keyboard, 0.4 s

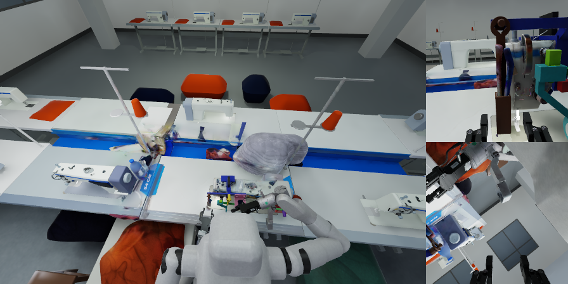R 104 861 240, -89 40 -21, -7 -59 -81, 36. L -40 1083 317, 18 -13 97, 98 0 -18, 46. Camera 1210, 0 77 64, 100 1 0

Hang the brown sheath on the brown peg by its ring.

L> a1 f1 s7
